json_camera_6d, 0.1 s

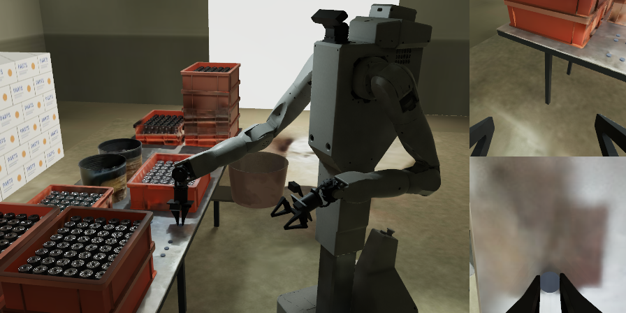R -227 276 1880, -3 99 14, -99 -5 12, 17. L 155 217 1529, -85 48 -21, -39 -32 86, 89. Base. Camera 919, 0 -94 -34
{"right": {"position": [-0.227, 0.276, 1.880], "rotation": [-0.122, 0.138, -0.983, -0.992, -0.046, 0.117], "gripper": 0.017}, "left": {"position": [0.155, 0.217, 1.529], "rotation": [-0.344, -0.820, -0.458, -0.390, -0.319, 0.864], "gripper": 0.089}, "base": [0.000, 0.000, 0.000]}

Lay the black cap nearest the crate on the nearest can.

{"right": {"position": [-0.225, 0.274, 1.878], "rotation": [-0.120, 0.135, -0.984, -0.992, -0.043, 0.115], "gripper": 0.010}, "left": {"position": [0.155, 0.217, 1.529], "rotation": [-0.345, -0.819, -0.458, -0.390, -0.319, 0.864], "gripper": 0.089}, "base": [0.000, 0.000, 0.000]}
